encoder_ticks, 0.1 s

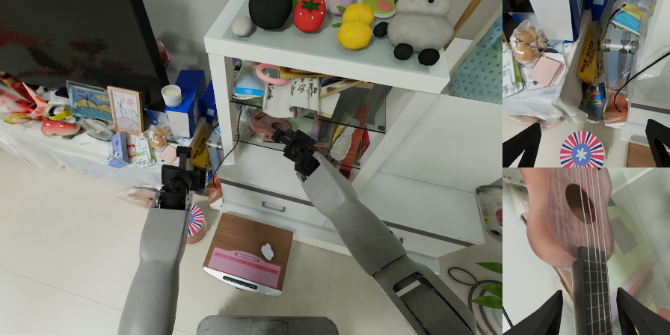R joints -19 -14 32 73 28 -29 5, 740 -95 574, 87 7 -49, 44 -54 72, 45. L joints -5 8 -1 -98 -1 41 -1, 600 278 576, 79 8 -61, -2 -99 -15, 89. Torso joints -485. Base. Camera 162 59 1290, 53 0 -85, 1 -100 0
1831,1888,2417,2881,2369,1713,2107,45,1987,2140,2038,934,2040,2513,2041,89,-485,0,0,2048

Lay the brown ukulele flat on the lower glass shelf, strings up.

1834,1888,2416,2888,2371,1705,2113,47,1987,2140,2038,934,2040,2513,2041,89,-485,0,0,2048
